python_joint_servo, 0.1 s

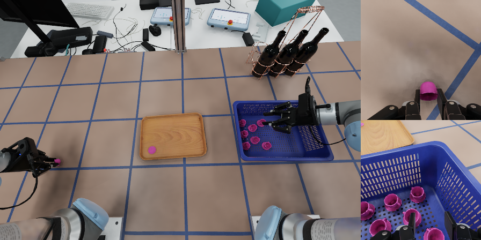R joints 50 -77 127 -121 -46 -119, 493 -369 75, 25 69 -68, 94 -34 0, 43. L joints -30 -94 -137 -44 79 113, 339 588 28, 11 -16 -98, -81 -59 1, 27. Camera 225 -13 697, 41 3 -91, -2 -100 -5
right.servo_j([0.868, -1.343, 2.222, -2.117, -0.796, -2.085])
right.gripper.move(0.043)
left.servo_j([-0.532, -1.646, -2.382, -0.764, 1.376, 1.974])
left.gripper.move(0.027)

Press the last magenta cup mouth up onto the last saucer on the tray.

right.servo_j([0.884, -1.392, 2.231, -2.093, -0.791, -2.064])
right.gripper.move(0.044)
left.servo_j([-0.727, -1.651, -2.383, -0.647, 1.645, 1.765])
left.gripper.move(0.016)
